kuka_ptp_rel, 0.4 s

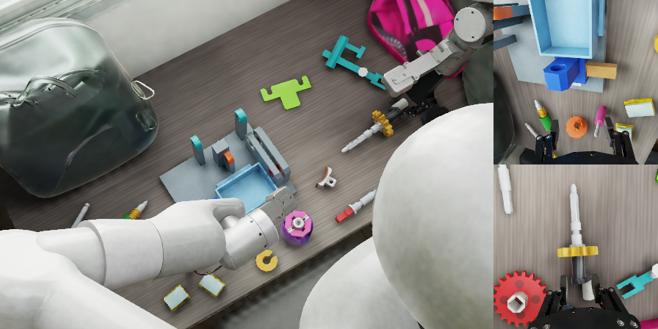R joints 73 68 -118 -81 25 -9 45, 329 -339 75, -1 40 -92, 100 5 1, 31. L joints -84 27 134 -118 -90 57 46, 299 146 103, 36 15 -92, -93 -1 -36, 59. Camera 52 198 1220, 27 -16 -95, -51 -86 0

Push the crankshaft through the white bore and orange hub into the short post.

R: GRIP(31.5)
L: PTP_REL {A1 -6.73, A2 -3.60, A3 10.62, A4 -3.31, A5 18.69, A6 -1.02, A7 -11.26}
L: GRIP(60.2)
